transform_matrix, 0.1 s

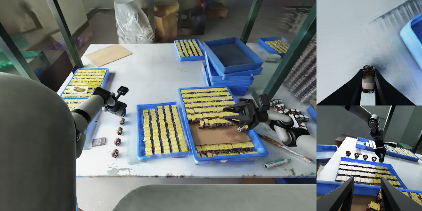R 460 -187 200, 6 100 0, 97 -6 26, 35. L 628 262 32, 44 -22 -87, -46 -89 -1, 15. Base. Camera 64 64 643, 71 1 -71, 0 -100 -1
right matrix: -0.255 0.965 0.060 0.460 0.012 -0.059 0.998 -0.187 0.967 0.255 0.004 0.200; gripper: 0.035
left matrix: 0.773 -0.460 0.437 0.628 -0.405 -0.888 -0.218 0.262 0.488 -0.008 -0.873 0.032; gripper: 0.015
base: 0.000 0.000 0.000

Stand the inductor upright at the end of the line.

right matrix: -0.253 0.966 0.060 0.459 0.012 -0.059 0.998 -0.187 0.967 0.253 0.003 0.199
left matrix: 0.770 -0.461 0.442 0.631 -0.405 -0.887 -0.221 0.262 0.494 -0.009 -0.869 0.032; gripper: 0.009
